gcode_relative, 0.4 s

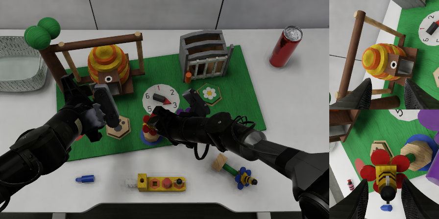R 299 16 120, 32 64 -70, -35 -60 -72, 35. L 314 147 263, 76 -17 -63, -64 -34 -69, 33. Camera -1 -8 889, 41 1 -91, 2 -100 0

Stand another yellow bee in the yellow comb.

T1 G91 G1 X0.7 Y0.0 Z0.1 A-0.1 B-0.1 C0.0 S29.8
T2 G91 G1 X0.0 Y0.0 Z0.0 A0.0 B0.0 C0.0 S33.7
